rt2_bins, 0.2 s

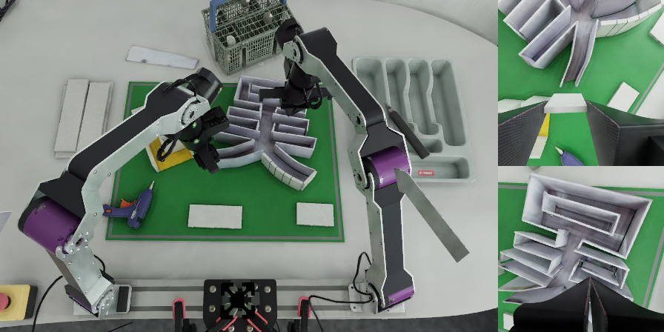R 422 -118 110, -1 8 -100, 8 -99 -8, 0. L 322 86 119, 7 -12 -99, -86 -51 0, 43. Camera 0 -6 861, 35 -2 -94, -1 -100 1

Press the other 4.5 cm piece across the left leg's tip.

0 132 125 127 122 128 129 255 128 128 128 128 128 128 255
